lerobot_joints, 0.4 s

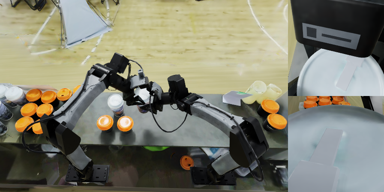R joints 34 90 63 -4 -43 -22, 295 29 220, 13 92 -38, 99 -15 -2, 80. L joints -29 97 101 -67 34 47, 296 41 267, 7 -67 -74, -99 -10 0, 86. Camera -134 10 890, 56 3 -83, 2 -100 -2
{"right_j1.pos": 34.2, "right_j2.pos": 90.0, "right_j3.pos": 63.2, "right_j4.pos": -4.5, "right_j5.pos": -43.3, "right_j6.pos": -21.6, "right_grip.pos": 81, "left_j1.pos": -28.8, "left_j2.pos": 96.6, "left_j3.pos": 100.9, "left_j4.pos": -66.7, "left_j5.pos": 33.7, "left_j6.pos": 46.7, "left_grip.pos": 87}

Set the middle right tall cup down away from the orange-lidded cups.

{"right_j1.pos": 34.3, "right_j2.pos": 89.7, "right_j3.pos": 63.8, "right_j4.pos": -5.3, "right_j5.pos": -43.3, "right_j6.pos": -21.6, "right_grip.pos": 81, "left_j1.pos": -28.8, "left_j2.pos": 96.5, "left_j3.pos": 100.8, "left_j4.pos": -66.8, "left_j5.pos": 33.6, "left_j6.pos": 46.7, "left_grip.pos": 100}
